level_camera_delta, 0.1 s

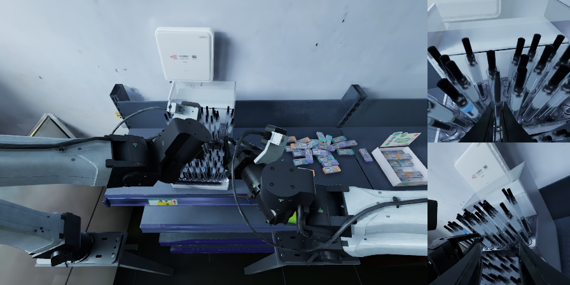R 49 347 270, -37 10 92, 78 57 26, 39. L -58 380 336, 16 42 89, 98 1 -18, 8. Camera 576, 0 79 61, 100 0 0

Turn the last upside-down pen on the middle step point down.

R500500500500500500501 L498476499502500497495
